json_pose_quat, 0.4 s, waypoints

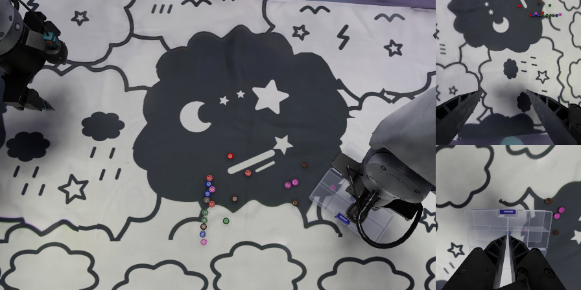R 314 -245 39, -1 0 -100, 61 79 -1, 2. L 475 254 138, -2 -19 -98, -99 12 -1, 78. Camera 154 4 865, 29 -1 -96, 0 -100 1
{"right": {"position": [0.314, -0.245, 0.039], "rotation": [0.004, -0.322, -0.947, 0.002], "gripper": 0.002}, "left": {"position": [0.475, 0.254, 0.138], "rotation": [0.071, 0.660, -0.745, 0.066], "gripper": 0.078}}

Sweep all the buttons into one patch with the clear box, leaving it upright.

{"right": {"position": [0.346, -0.278, 0.040], "rotation": [0.000, -0.471, -0.882, 0.001], "gripper": 0.000}, "left": {"rotation": [0.071, 0.661, -0.744, 0.067]}}
